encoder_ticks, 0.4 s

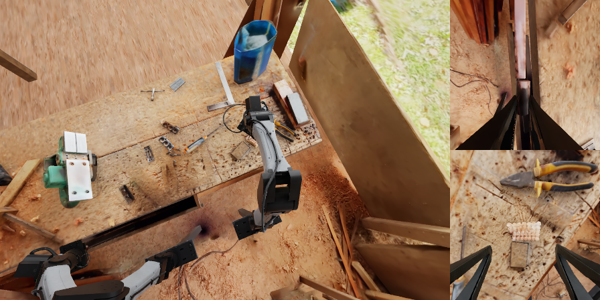R joints -16 107 84 -57 10 41, 364 -335 104, 12 -22 -97, -85 -53 2, 98. L joints 61 96 55 -28 -1 -27, 171 517 55, 16 33 -93, 99 -5 16, 20. Camera 141 -98 871, 25 -10 -96, -37 -93 0
1866,3260,2999,1401,2163,2514,98,2747,3136,2679,1726,2039,1741,20

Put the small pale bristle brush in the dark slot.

1856,3298,2954,1491,2163,2515,98,2739,3230,2592,1893,2036,1729,0
